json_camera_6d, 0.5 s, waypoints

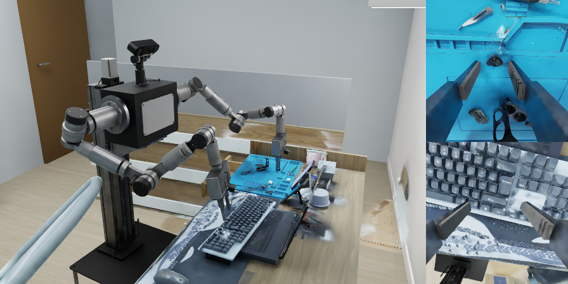R 49 254 1363, 21 93 29, -24 34 -91, 67. L 336 131 1937, 0 94 33, -37 31 -88, 36. Base. Camera 809, 0 -94 -34
{"right": {"position": [0.049, 0.254, 1.363], "rotation": [0.947, -0.118, -0.298, -0.244, 0.338, -0.909], "gripper": 0.067}, "left": {"position": [0.336, 0.131, 1.937], "rotation": [0.930, 0.118, -0.347, -0.367, 0.310, -0.877], "gripper": 0.036}, "base": [0.000, 0.000, 0.000]}

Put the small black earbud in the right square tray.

{"right": {"position": [0.049, 0.254, 1.363], "rotation": [0.948, -0.119, -0.297, -0.243, 0.337, -0.910], "gripper": 0.067}, "left": {"position": [0.336, 0.134, 1.938], "rotation": [0.930, 0.118, -0.347, -0.367, 0.310, -0.877], "gripper": 0.021}, "base": [0.000, 0.000, 0.000]}
